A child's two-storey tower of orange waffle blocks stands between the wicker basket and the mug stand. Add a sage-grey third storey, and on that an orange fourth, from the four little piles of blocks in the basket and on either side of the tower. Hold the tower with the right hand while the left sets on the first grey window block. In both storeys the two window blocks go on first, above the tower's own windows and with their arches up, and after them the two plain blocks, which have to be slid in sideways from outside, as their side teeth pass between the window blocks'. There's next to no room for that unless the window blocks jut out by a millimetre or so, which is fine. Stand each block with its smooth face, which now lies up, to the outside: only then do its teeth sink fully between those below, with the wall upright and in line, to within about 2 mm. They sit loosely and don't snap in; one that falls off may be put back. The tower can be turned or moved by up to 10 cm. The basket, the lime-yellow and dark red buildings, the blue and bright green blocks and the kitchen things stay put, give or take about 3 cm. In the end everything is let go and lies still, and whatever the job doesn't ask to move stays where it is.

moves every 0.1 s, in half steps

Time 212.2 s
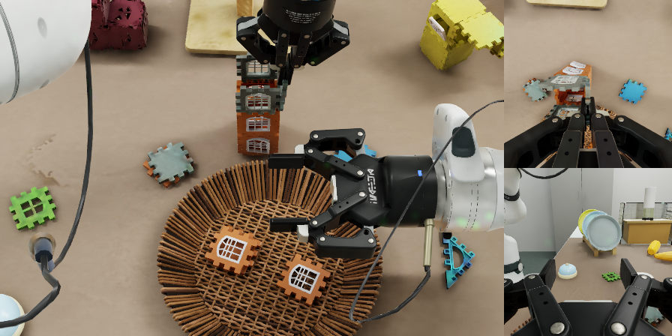C560 R499668346400500499499500600072e588581268 L505682391491600499600509501006e428601307

hold
hold
hold
L497500500500500497494
L497500500499500494494
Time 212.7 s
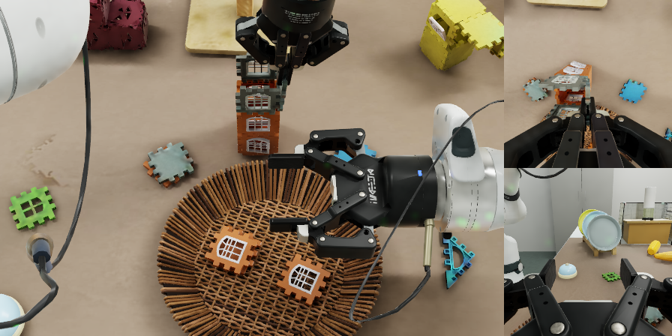C560 R499668346400500499499500600072e588581268 L505682391492600499600508501006e427601306

L494500501501500493494
L493500499501500493494
L494498498
L498498496
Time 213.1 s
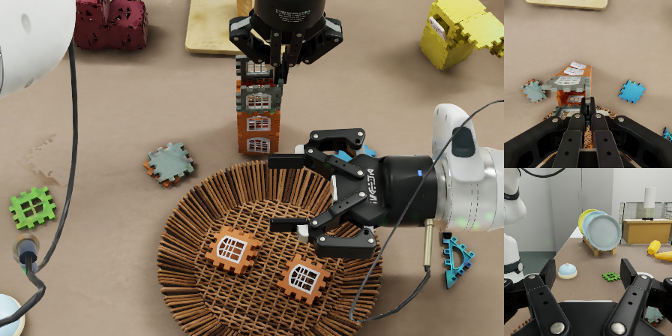C560 R499668346400500499499500600072e588581268 L504682392495600500600505502006e426599305

L501498496
L504500495
L504500498
L504500498
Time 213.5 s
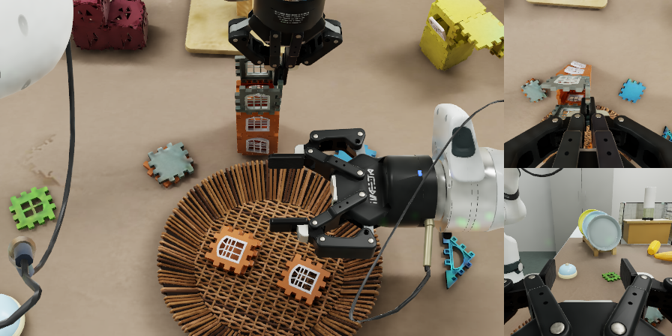C560 R499668346400500499499500600072e588581268 L504681391495600500600505502006e425599305

hold
hold
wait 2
L499502502500500497494
L499502502499500494494
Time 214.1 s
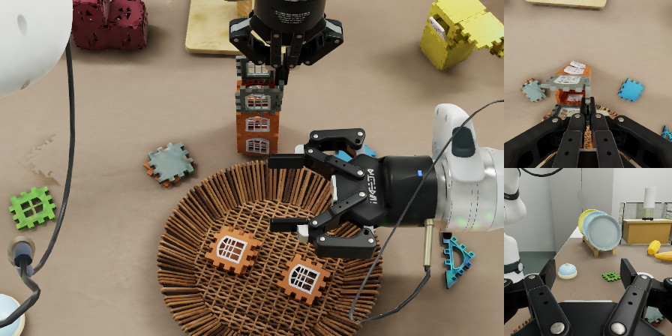C560 R499668346400500499499500600072e588581268 L505681391496600500600504501006e425598305

L496500499499500492494
L494500498499500492494
L493498496
L494498495
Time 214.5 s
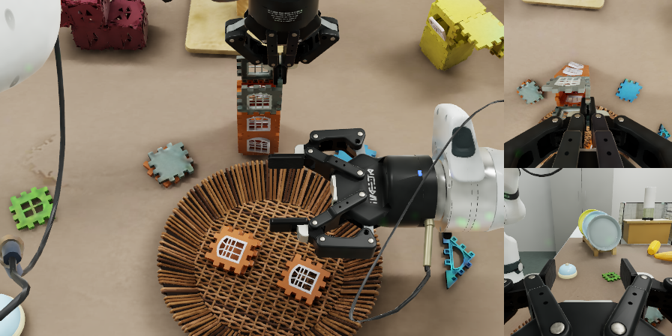C560 R499668346400500499499500600072e588581268 L504682392500600499600500502006e423598305

L497498495
L498498496
L498498496
hold
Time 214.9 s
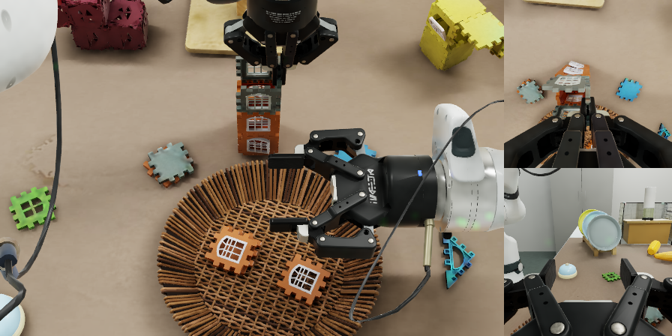C560 R499668346400500499499500600072e588581268 L504681391500600499600500501006e423597304

hold
hold
hold
hold
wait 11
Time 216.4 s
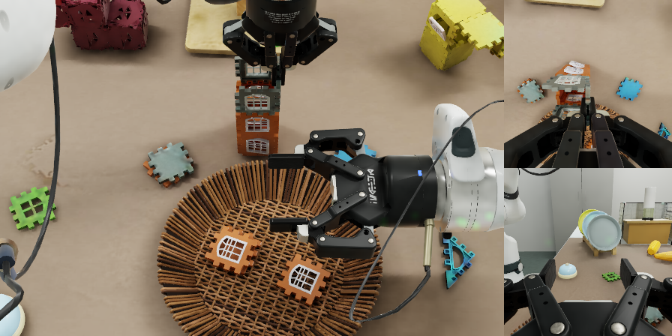C560 R499668346400500499499500600072e588581268 L504681391500600499600500501006e423597304

L502502501500500500522
L502502501500500500522
L502502501500500500522
L502502501500500500510
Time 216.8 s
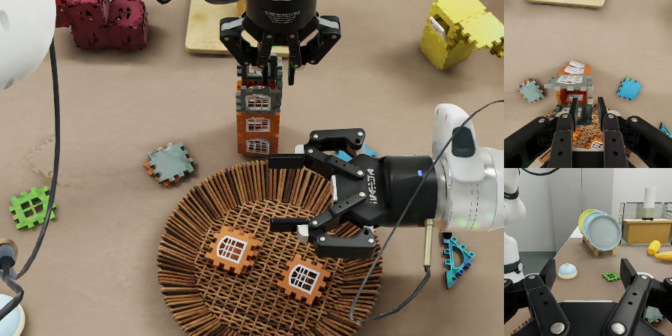C560 R499668346400500499499500600072e588581268 L504681391500600499600500501028e423597304

hold
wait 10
R500500500492500501500 L502492501
R500500500483500499500 L500482500
R500500500456500497500 L500456500
